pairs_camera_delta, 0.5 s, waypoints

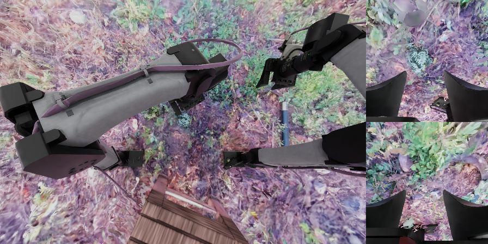R 396 -172 488, 2 -9 100, 99 11 -1, 73. L 12 -69 443, -15 -6 99, 85 -51 10, 72. Camera 550, 1 -20 -98

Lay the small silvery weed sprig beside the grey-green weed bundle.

R: position x=+1 y=+0 z=+0 rotation rx=-0.1 ry=-0.1 rz=-0.1 grip=-1 | L: position x=+1 y=-93 z=+26 rotation rx=-0.8 ry=+4.6 rz=+34.1 grip=-1
